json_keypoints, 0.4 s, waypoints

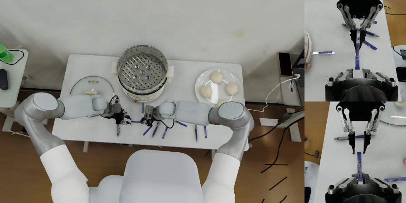R 426 66 59, -1 50 -87, 100 1 0, 10. L 424 134 56, 1 -50 -87, -100 -1 0, 25. Camera 59 -9 1381, 35 1 -93, 7 -100 1
{"right": {"points": [426.7, 5.6, 162.6, 410.9, 65.6, 58.8, 440.9, 66.0, 58.8]}, "left": {"points": [423.3, 193.4, 160.4, 401.4, 133.6, 56.2, 446.8, 134.2, 56.3]}}

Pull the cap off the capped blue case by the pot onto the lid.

{"right": {"points": [426.7, 5.7, 162.7, 416.0, 65.6, 58.8, 436.0, 65.9, 58.9]}, "left": {"points": [424.2, 191.4, 160.0, 414.6, 131.2, 56.2, 434.6, 131.3, 56.2]}}
